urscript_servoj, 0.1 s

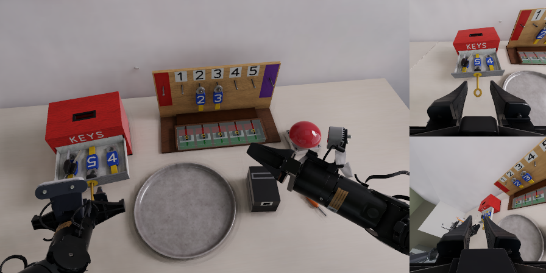R joints 11 66 -27 -48 -42 97, 285 -102 287, 67 74 -5, 35 -39 -85, 25. L joints -34 79 -23 -79 -34 53, 313 246 140, 82 13 -55, 12 -99 -6, 49. Camera 14 24 698, 61 -7 -79, -12 -99 0
servoj([0.1945, 1.1531, -0.4652, -0.8456, -0.7274, 1.6901]) # right
rq_move(191) # right
servoj([-0.5952, 1.3720, -0.3979, -1.3768, -0.5875, 0.9253]) # left
rq_move(128) # left

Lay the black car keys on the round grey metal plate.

rq_move(190) # right
servoj([-0.4627, 1.4097, -0.5685, -1.1758, -0.2917, 0.8534]) # left
rq_move(126) # left
